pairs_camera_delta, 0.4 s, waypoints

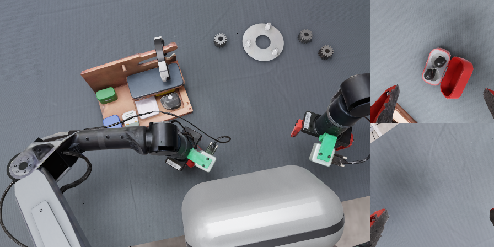R 320 43 835, -6 41 91, -95 -31 8, 98. L 14 78 939, 28 20 94, -49 87 -4, 79. Camera 1024, 0 -25 -97

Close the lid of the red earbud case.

R: position x=+0 y=+0 z=+0 grip=+1 | L: position x=+4 y=-2 z=-5 rotation rx=+12.0 ry=-2.9 rz=+17.8 grip=+1
